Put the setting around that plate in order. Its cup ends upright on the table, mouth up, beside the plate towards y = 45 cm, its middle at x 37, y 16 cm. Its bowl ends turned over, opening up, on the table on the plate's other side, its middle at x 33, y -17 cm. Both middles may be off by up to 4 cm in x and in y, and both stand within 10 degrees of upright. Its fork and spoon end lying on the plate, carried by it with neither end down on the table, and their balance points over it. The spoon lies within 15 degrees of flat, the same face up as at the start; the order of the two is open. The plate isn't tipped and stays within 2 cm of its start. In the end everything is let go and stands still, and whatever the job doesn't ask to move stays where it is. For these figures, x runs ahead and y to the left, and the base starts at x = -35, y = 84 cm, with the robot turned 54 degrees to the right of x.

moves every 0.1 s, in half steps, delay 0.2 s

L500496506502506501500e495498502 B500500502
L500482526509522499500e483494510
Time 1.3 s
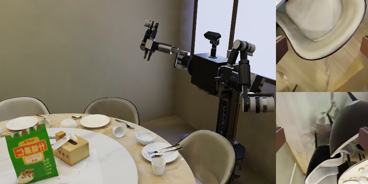C520 R518641833471595488536500407074e515623900 L617642611473596491534518592074e645640573 E500528

L502466553516544498500e466490519
L510448575523564501500e449486529
L525432588529584503500e438484540
L545418590535602505500e429482551
L567406579539618510500e424482560
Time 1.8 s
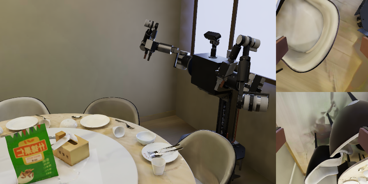C520 R518641832471595488537500407074e515623900 L620633624474595517568506573074e638638578 E500528

L588400555545630516500e420484569
L600402519550638520500e421486578
L601412474555644525500e424490581
L587428430562646528500e428494585
L560452391566642529500e434496587
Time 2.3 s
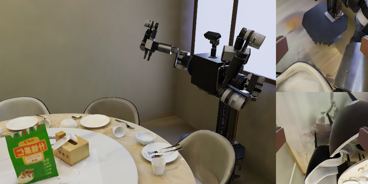C520 R518641832471595488537500407074e515623899 L642607637516575564592512463074e618633596 E500528

L526478364568634528500e444498585
L486504356568626524500e451502582
L452526364565614520500e459504574
L431540385560596516500e467504564
L426544411551578512500e476504553
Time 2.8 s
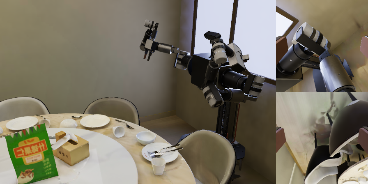C520 R518641832471595488537500407074e515623899 L650600604576551541493569428074e603633617 E500528

L437540442538556507500e484504539
L460524471523532503500e490504524
L485510489508512501500e496500509
L497502497
hold
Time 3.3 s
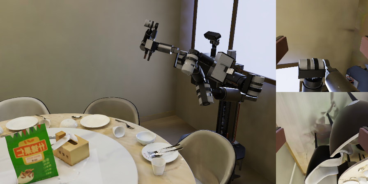C520 R518641833471595488537500407074e515623900 L635609587587548513457586471074e597633629 E500528

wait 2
B502496495
B505493489
B507489484
B510487481
B511486479
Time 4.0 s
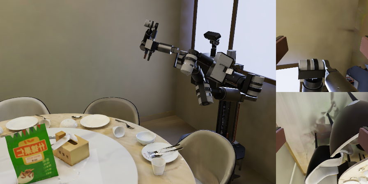C520 R518641834471595488536500407074e515623901 L634609587587548512457586471074e596633630 E500528

B511486478
B511485478
B511485478
B511485478
B511485478
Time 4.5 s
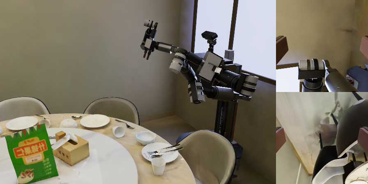C520 R517641843470595490532500405074e517623911 L621609592587548508456586473074e585633636 E500528

B511486478
B512486478
B512486478
B512485478
B511485478
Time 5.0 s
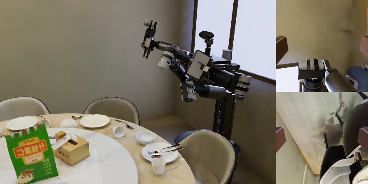C520 R516641854470595491527500404074e519623921 L608609597588548504455586475074e574633643 E500528

B511485478
B511485477
B511486478
B512486478
B512486478
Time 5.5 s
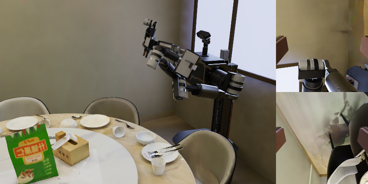C520 R515641864469595493522500403074e522623931 L594609603588548500453586478074e563633651 E500528

B512486478
B511485478
B511485478
B511485478
B511486477
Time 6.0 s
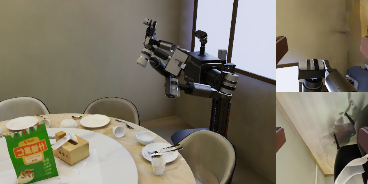C520 R515641874469595494517500402074e526623941 L581609610588548495452586480074e553633659 E500528

B511486477
B512486477
B512486478
B512486478
B512486478
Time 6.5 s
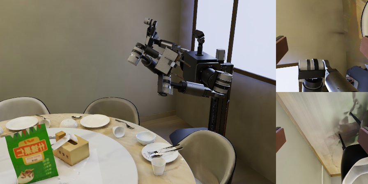C520 R516641885469595496512500401074e530623951 L569609618587548491451586483074e542633668 E500528

B511486478
B511486478
B511486478
B511486478
B512486478
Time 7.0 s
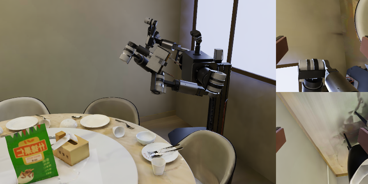C520 R517641895469595497507500400074e534623960 L557609626587548487451586485074e533633677 E500528

B512486478
B512486478
B511486478
B511486478
B511486478
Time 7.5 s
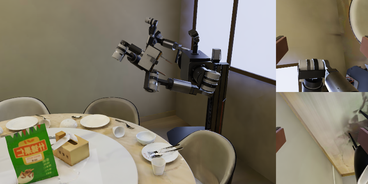C520 R519641905468595499503500400074e539623969 L545609634586548482450586487074e524633687 E500528

B512486478
B512486478
B512486478
B511486478
B511486478
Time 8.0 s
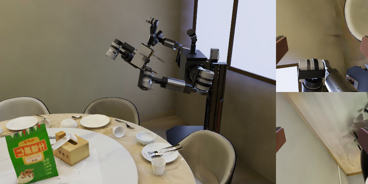C520 R521641915468595501498500400074e544623978 L534609643585548478449586490074e515633697 E500528

B511486478
B512486478
B512486477
B512486478
B512486478
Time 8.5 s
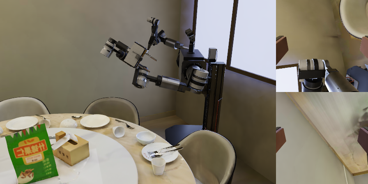C520 R524641925469595502493500400074e550623987 L523609653584548474449586492074e507633707 E500528

B511486478
B509490483
B506493489
B504497494
hold
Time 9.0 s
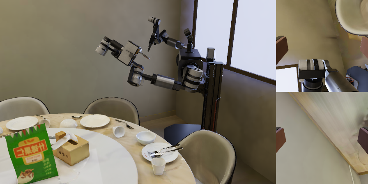C520 R527641935469595504488500401074e555623995 L513609663583548470449586495074e500633717 E500528

hold
hold
hold
L498500496e500500498
L490502485504506498500e499496492
L478504466509514495500e500494484
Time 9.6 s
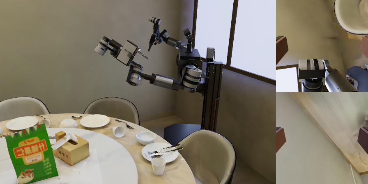C520 R527641936469595504487500401074e557623997 L511609664582548469449586495074e498633719 E500528

L466508452515522494500e499490472
L455512439521528493500e500486464
L445518428523532491500e501482456
L438524419527536489500e502482449
L430534416533542488500e505478441
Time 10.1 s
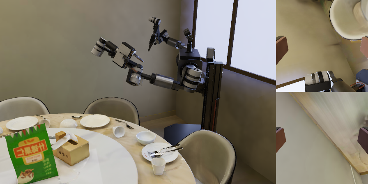C520 R527641936469595504487500401074e557623997 L502612652578548460454587517074e498630712 E500528

L422544417537546488500e507478437
L418552421539550487500e510476430
L415560429543554487500e514478428
L415568442545556487500e517476421
L414576454547558488500e523476421
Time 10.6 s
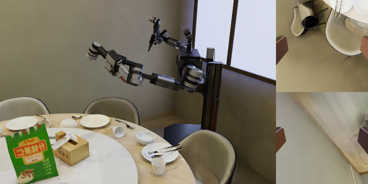C520 R527641936469595504487500401074e557623997 L481623630563556446482578560074e500625696 E500528

L418580471547560490500e526478416
L423580493547562492500e527484424
L433578512547562492500e529486424
L443574529548564494500e533488424
L455566546546562497500e537492423
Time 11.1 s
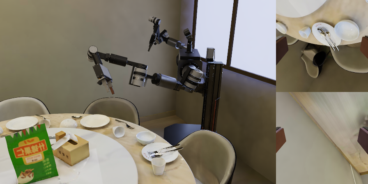C520 R527641936469595504487500401074e557623997 L458644623537576446533543584074e506620675 E500528

L467556562544562497500e538494429
L480546573540560497500e538498433
L493536579538558500500e541502435
L506528582534556502500e541504437
L518520580530552502500e540504443
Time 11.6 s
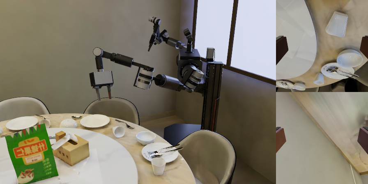C520 R527641936469595504487500401074e557623997 L448660639513594468579510561074e516618656 E500528

L525512578528548501500e537506451
L531508571524542501500e533506458
L532506563521536504500e532508462
L532502553518532502500e527508469
L529500541514526500500e519506476
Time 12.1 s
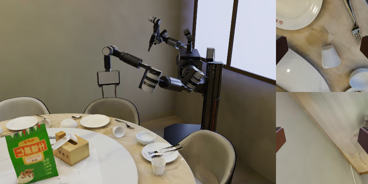C520 R527641936469595504487500401074e557623997 L454664660502600491598500521074e526619643 E500528

L522500530508518503500e514504482
L512500517504510502500e509504489
L505500505e502502498
hold
hold
